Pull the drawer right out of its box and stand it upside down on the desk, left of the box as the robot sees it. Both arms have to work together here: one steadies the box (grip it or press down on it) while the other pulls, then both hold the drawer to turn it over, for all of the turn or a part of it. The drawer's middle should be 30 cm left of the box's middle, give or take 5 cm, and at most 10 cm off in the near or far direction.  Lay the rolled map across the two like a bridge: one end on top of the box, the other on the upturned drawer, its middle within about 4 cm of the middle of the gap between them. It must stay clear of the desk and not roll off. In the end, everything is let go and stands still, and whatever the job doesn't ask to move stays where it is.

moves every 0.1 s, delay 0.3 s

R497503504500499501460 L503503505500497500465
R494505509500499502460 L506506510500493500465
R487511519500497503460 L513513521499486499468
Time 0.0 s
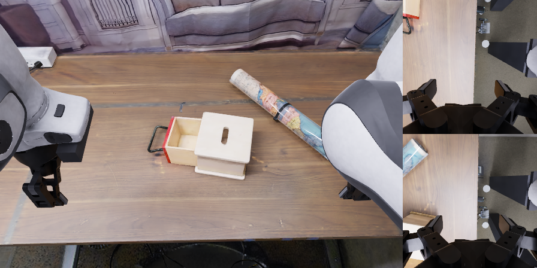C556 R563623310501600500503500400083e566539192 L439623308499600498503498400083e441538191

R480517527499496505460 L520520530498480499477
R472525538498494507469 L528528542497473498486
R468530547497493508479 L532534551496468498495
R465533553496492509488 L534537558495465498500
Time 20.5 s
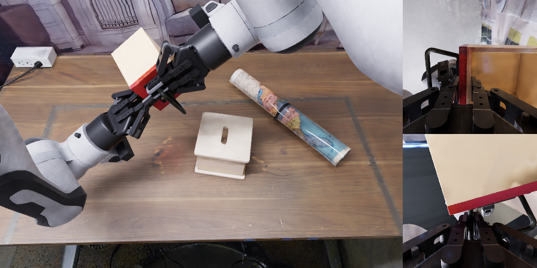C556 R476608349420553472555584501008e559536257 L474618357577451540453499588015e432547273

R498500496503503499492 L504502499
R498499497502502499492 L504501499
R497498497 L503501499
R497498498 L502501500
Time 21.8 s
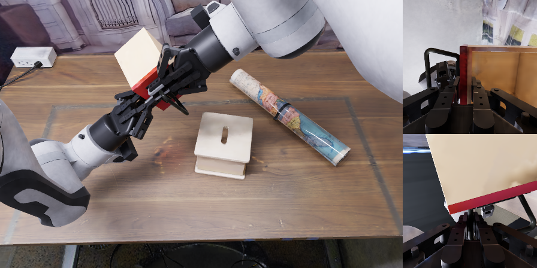C556 R476608348421556477557582503008e559534254 L476618357577449539454499589028e431548275

R503499504 L498503501499500501505
R504500504 L498502501
R505500504 L498502501
R504500504 L498501500
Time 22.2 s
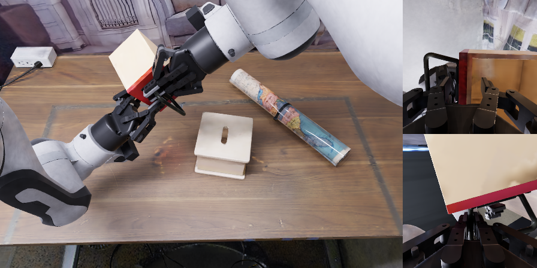C556 R475608347420555476557582502008e558534254 L476618357577449539454499589045e431548275

R504500503 L498501500
R502500502 L498500500
L498500500
hold
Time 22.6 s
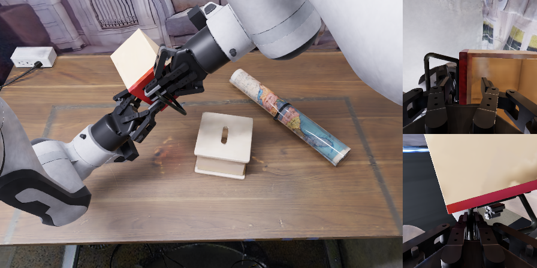C556 R476608348420555477557582502008e559534254 L476619357577450539454499589045e431548275

R499498500
R499498500
R499498500 L494503497
L487507494
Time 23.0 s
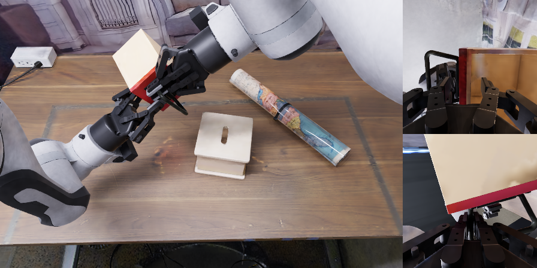C556 R476609348420555477557582502008e559535254 L475619357577450539454499589045e431548275

L473515487500500501500
L460522481499500501500
R497504498502498498492 L450517468496499508500
R495509498504497496492 L445510457493498516500
R490518497509494491492 L451497450490498523500
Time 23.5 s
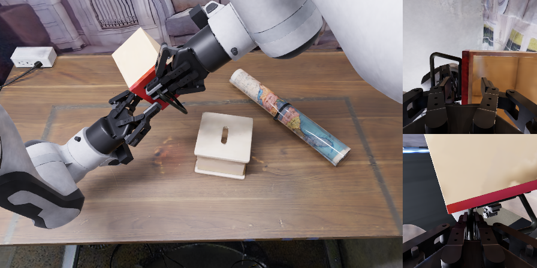C556 R476608348420555477556583502008e559535254 L469624354580454539456500590045e428548273

R486527496513491486492 L460483448488498528500
R479538497518489480492 L469471447487498529500
R474544497521487476492 L475465446487497530500
R471548497524485474492 L477465445487497530500
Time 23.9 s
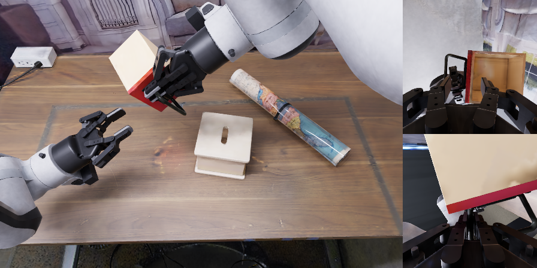C556 R474612347425562476561578510008e557535255 L452629342588478542457500590045e426542260

R471548498524485474492 L478468444486496530500
R472549500525486474492 L477471443486496529500
R474549501525486474492 L477474444487496529500
R474554501525486475492 L478477444487497530500
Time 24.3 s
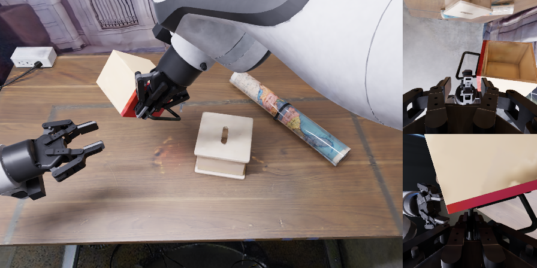C556 R467624344443580480573560533008e554536256 L444624330590510542457500590045e431533233

R474558500525486475492 L479480446487497531500
R474570499524487477492 L482483451487497528500
R475579499523487478492 L485486456489497525500
R480580500519490484492 L490492464491497520500
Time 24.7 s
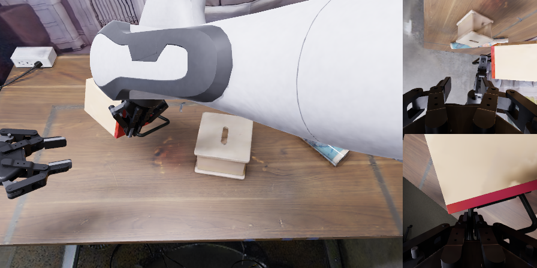C556 R459642343472596495577526558008e546539261 L433616313580547538457500590045e444534203

R485578502514492490492 L494496470492498516500
R491567504510496496492 L499499476494498511500
R496557506507498499492 L502501481495499508500
R497545507506499501492 L506502486497500504500
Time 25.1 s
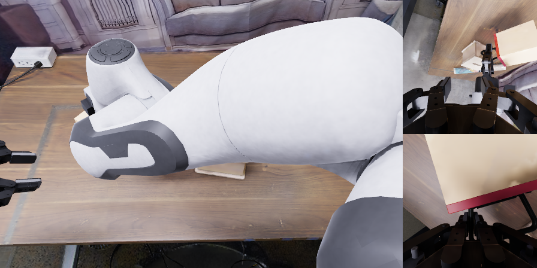C556 R453666341489599507573503568008e538546268 L426612304566566534455499589045e454539191

R496536505505499501492 L509503489
R494527504505499502492 L510503490
R492521503505499502492 L510504491
R490515503506499502492 L510504491
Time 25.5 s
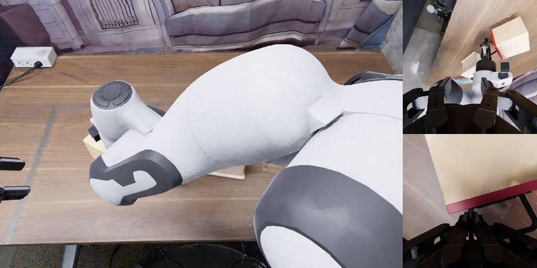C556 R455681342490599509573501569008e534552274 L425611302562571533454498589045e457541188

R490511503506499502492 L509503492
R490507503505498502492 L507501494
R491505503504498502492 L504499497
R492505502504498502492 L502498499
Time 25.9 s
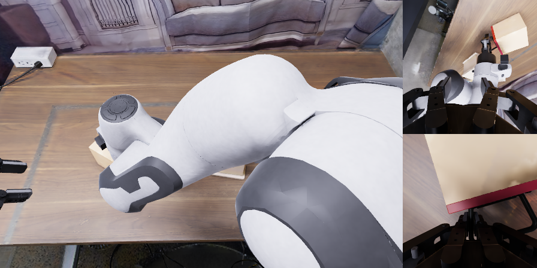C556 R455688342490599510573501568008e531555277 L427612301563571532455500589045e458542187

R493505501504498501492 L501498501
R494505501504498501492 L500499502
R494504500504499501492 L500500502e502497506
R494503500504499501492 L500500502
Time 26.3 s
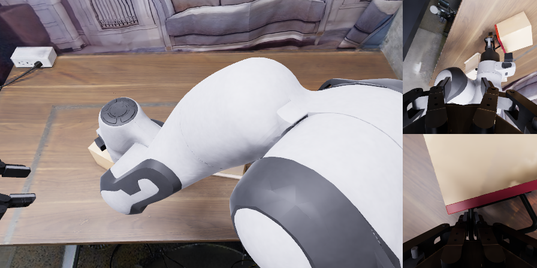C556 R454689342490599510573501569008e531556278 L428612300563571532454500589045e460543186

R494503500503499501492 L500500502
R494503500503499501492 L500499503
R494502500503499501492 L499499503
R496501499 L499500502
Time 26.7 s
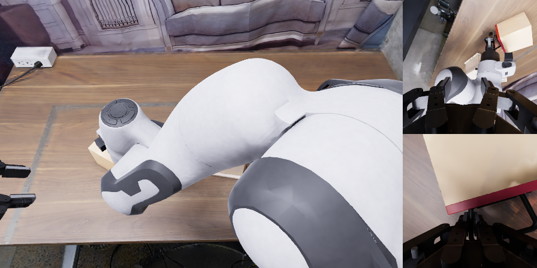C556 R454689342490599511573500569008e530557278 L428612300562571532454500589045e460543186

R497501499
hold
hold
R502501499
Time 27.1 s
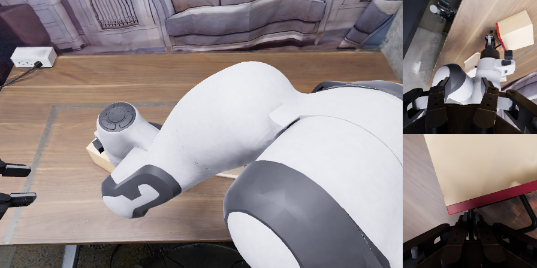C556 R452690343489599513572499569008e529557278 L428612300563571532454500589045e460543187

R502501499
R502501499
R502501499
R502501499
